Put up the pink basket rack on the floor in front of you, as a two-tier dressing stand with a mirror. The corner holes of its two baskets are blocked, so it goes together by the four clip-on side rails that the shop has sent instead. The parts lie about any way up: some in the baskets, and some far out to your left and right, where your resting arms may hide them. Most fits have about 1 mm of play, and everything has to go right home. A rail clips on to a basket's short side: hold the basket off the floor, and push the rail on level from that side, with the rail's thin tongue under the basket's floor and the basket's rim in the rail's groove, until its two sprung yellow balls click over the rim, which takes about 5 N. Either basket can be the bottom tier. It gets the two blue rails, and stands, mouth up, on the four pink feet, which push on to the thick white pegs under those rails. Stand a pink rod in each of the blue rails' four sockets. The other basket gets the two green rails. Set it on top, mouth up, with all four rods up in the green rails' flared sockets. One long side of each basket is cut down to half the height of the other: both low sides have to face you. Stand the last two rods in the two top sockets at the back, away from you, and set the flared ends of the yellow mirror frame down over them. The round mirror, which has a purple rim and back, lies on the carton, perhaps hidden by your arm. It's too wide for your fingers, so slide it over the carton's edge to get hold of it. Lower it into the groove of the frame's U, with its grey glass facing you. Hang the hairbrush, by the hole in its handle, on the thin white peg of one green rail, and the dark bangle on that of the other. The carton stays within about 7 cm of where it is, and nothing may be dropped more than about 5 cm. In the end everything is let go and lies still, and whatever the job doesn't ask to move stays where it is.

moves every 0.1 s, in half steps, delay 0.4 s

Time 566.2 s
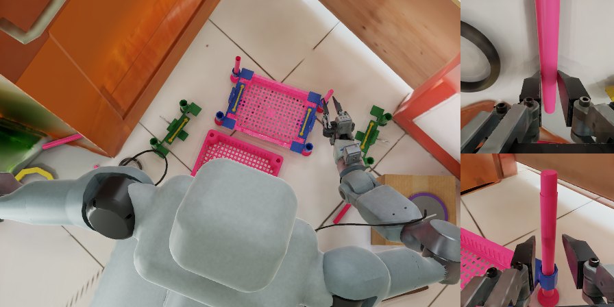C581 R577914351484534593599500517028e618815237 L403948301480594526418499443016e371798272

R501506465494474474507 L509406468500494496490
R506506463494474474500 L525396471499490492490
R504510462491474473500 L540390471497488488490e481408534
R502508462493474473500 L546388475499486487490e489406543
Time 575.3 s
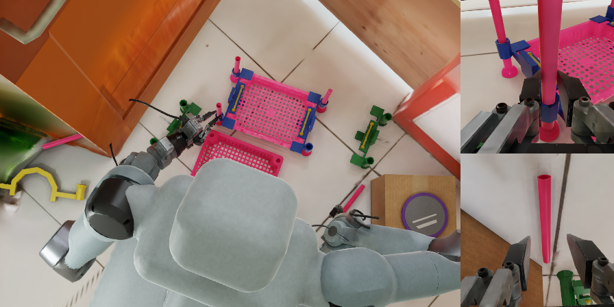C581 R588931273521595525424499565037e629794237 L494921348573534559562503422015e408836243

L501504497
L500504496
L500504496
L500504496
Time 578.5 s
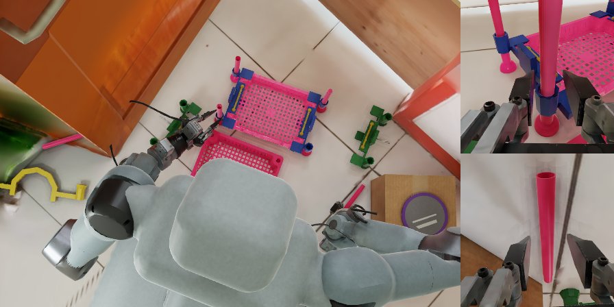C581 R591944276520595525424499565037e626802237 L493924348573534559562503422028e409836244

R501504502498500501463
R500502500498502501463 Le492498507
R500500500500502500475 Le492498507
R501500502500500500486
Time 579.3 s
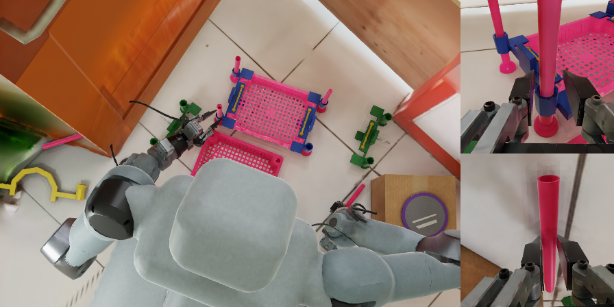C581 R591946277520595524424500565015e625803236 L494924348573534559562503422028e408836245

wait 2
R500464500
R499428503499504503490
R488422524501524519490
R478434541501542534490
R482446557504546537490
R485454560504546537490
R487458553502546538490
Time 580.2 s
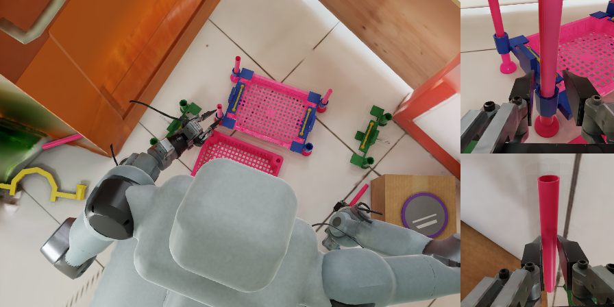C581 R591937276517596521430497571015e628797232 L494924348573534559562503422028e408836245

R490458556504548537490
R493460552504548535490
R492462549502548536490
R491464547500548537490
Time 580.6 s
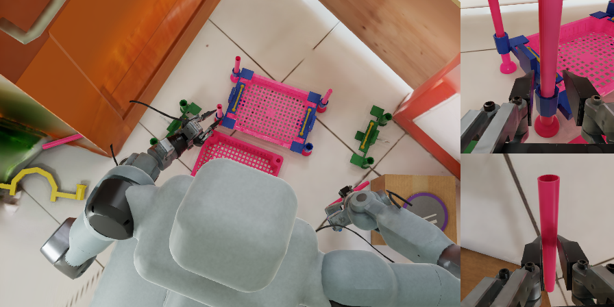C581 R587928286495598519462481590015e631790225 L494924348573534559562503422028e408836245

R494464548502546536490
R495470541501538530490 L480490482
R498476531501532523490 L457480463
R494478528501530523490 L433484452496498502500
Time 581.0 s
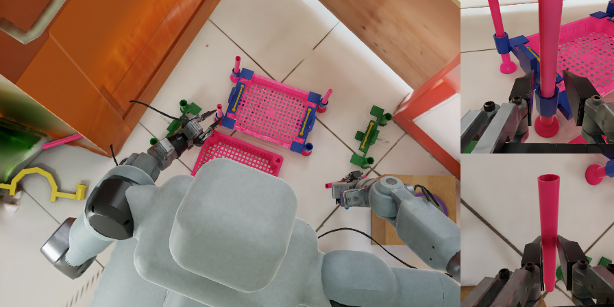C581 R584920295476594525503475597015e632786220 L494924348573534559562503422028e408835244

R495478526501530523490 L427486452494496502500
R495478526501530523490 L412500458488490507500
R493478526499530524490 L398512462481484512500
R493478526499530524490 L391518466480480515500
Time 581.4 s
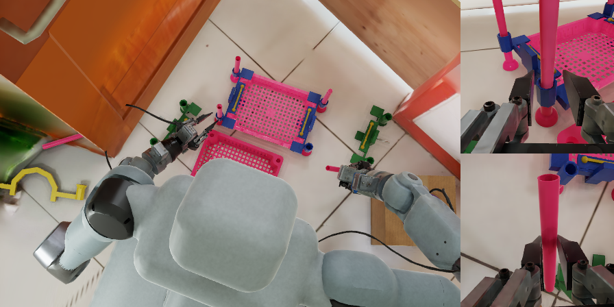C581 R582914302465588533532478592015e632786218 L486921343573534560563502422028e403831241

R494478528500530522490 L391518466480480515500
R493480526500528522490 L391518466479480513500
R492478527501528523490 L391518466479480513500
R495480524500526522490 L436510481489490509500
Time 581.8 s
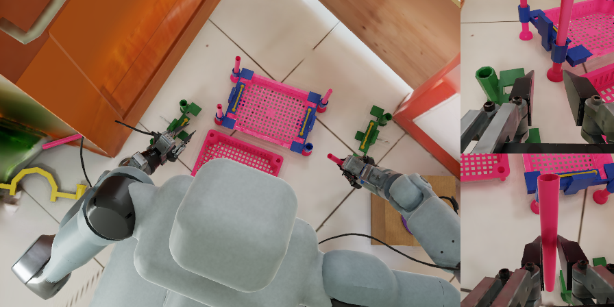C581 R580910308458581542555486582015e631785216 L467923335564546562571499429028e396821233

R495484519500522517490 L480500493
R496488512501516513490
R497492508499510509490
R497496503500504504490
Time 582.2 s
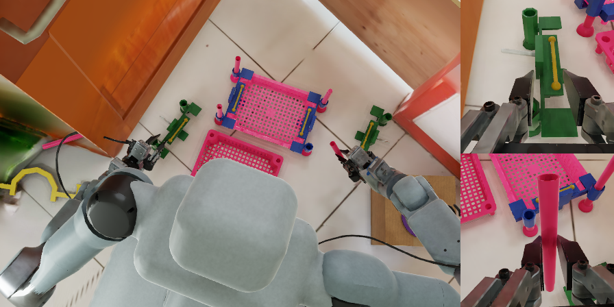C581 R578905313455574551573497569015e631786215 L447927329552558563579496439028e391813228

R497498503
hold
hold
hold
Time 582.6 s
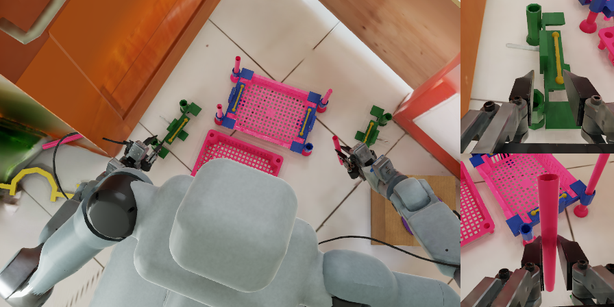C581 R578904315455571555578501563015e631786214 L448926330552558563579496438028e391812228

R479502511503500503490
R458504519506500504490
R446504522509500505490
R444504523509498505490
R444506521507498506490
R446506520507500506490
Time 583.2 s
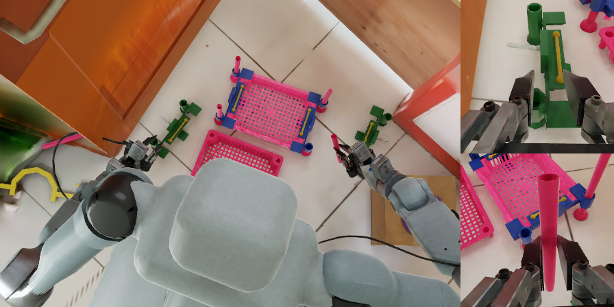C581 R575904318454569556578501562015e630788215 L448926330552558563579497438028e391812228

R449508518507500506490
R447508519507498506490
R469510513
R487512505
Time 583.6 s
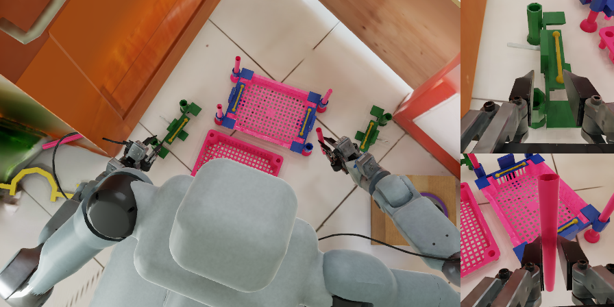C581 R564904323452563561578500562015e629794219 L448927330552558563579497438028e391812228

R500516500
R497516499
R497516497
R497514499
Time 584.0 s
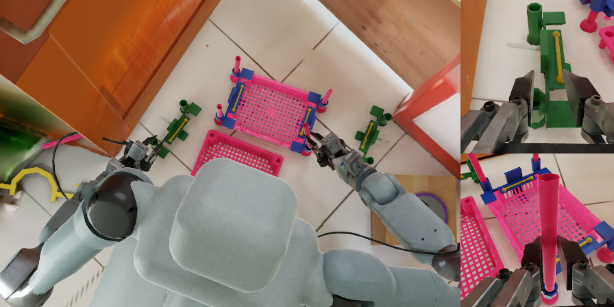C581 R557906327450560562578500563015e627799222 L448927330552558563579497438028e391812228

R496512502
R494510502
R497510499503500501490
R499512498503500503490
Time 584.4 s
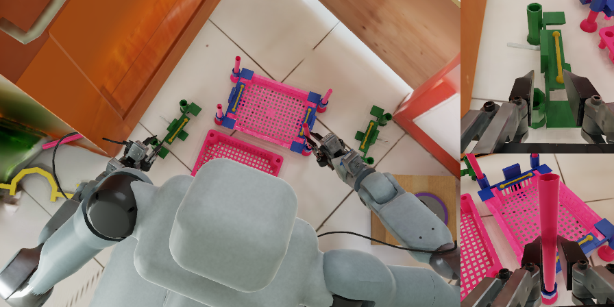C581 R557909327450560562578500563015e627801223 L448927330552558563579497438028e391812228

R504512490507500508490
R508510484514500514490
R514514477519500516490
R516518476519500516490
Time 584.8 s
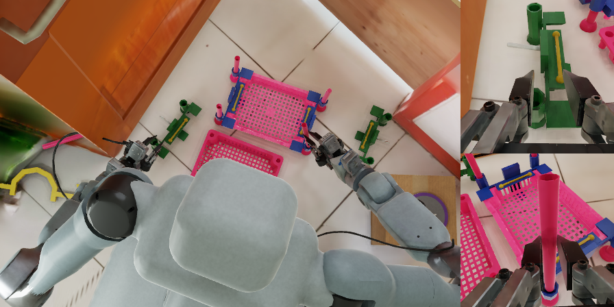C581 R556910328449558563578500563015e626802223 L448927330552558563579496438028e391812228

R516522476517500515490
R515522479513500512490
R510518483507500508490
R509516490
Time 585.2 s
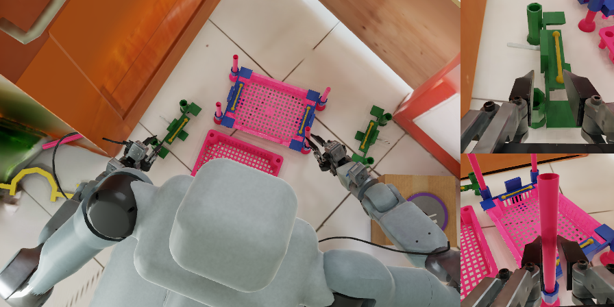C581 R558910325443542571578500563015e624806222 L448927330552558563579496438028e391812228

R506516493503500501490e484522487
R503512497e484522483
R503514497
R503514497
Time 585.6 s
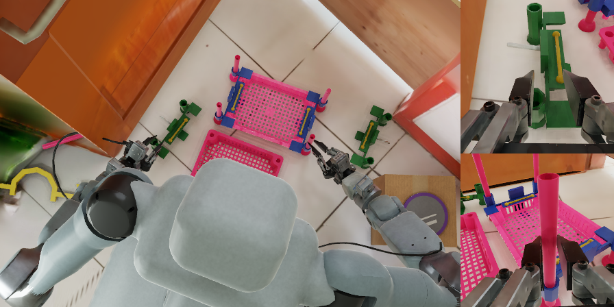C581 R560913322441533573578500563015e620811221 L448927330552558563579497438028e391812228

R504512494
R502510495
R502510495e493508492
R503510497e493508492
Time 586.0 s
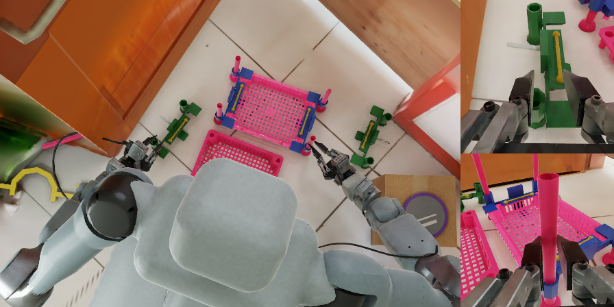C581 R560915322441532574578500563015e619814220 L448927330552558563579496438028e391812228

R503510497
R502510495
R504510494
R504510494
